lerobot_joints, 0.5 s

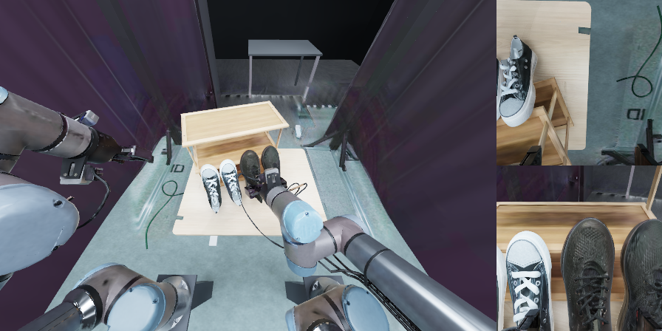R joints 107 -108 144 -176 -90 181, 390 -40 257, 73 24 -64, 31 -95 0, 87. L joints 72 -126 113 -102 -82 -16, 372 365 414, 45 0 -89, -1 100 0, 88. Camera 80 8 763, 62 0 -79, 1 -100 0
{"right_j1.pos": 107.3, "right_j2.pos": -108.3, "right_j3.pos": 144.1, "right_j4.pos": -176.1, "right_j5.pos": -89.9, "right_j6.pos": 180.6, "right_grip.pos": 100, "left_j1.pos": 72.1, "left_j2.pos": -125.9, "left_j3.pos": 112.8, "left_j4.pos": -101.8, "left_j5.pos": -81.7, "left_j6.pos": -16.3, "left_grip.pos": 100}

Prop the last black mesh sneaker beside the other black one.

{"done": true}
